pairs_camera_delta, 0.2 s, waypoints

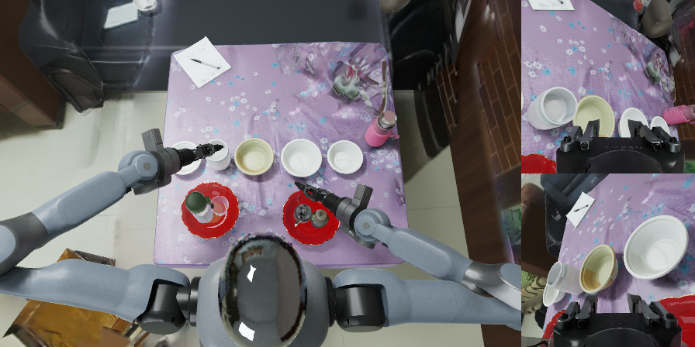R 134 37 1228, -59 -36 72, 72 18 67, 41. L -137 -76 1148, 55 -22 81, 78 -22 -59, 41. Camera 1330, 0 -31 -95

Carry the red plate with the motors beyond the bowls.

R: position x=+39 y=+15 z=+2 rotation rx=+0.5 ry=+0.8 rz=+0.8 grip=+1 | L: position x=+49 y=+30 z=+15 rotation rx=-2.5 ry=+1.2 rz=+1.2 grip=+2
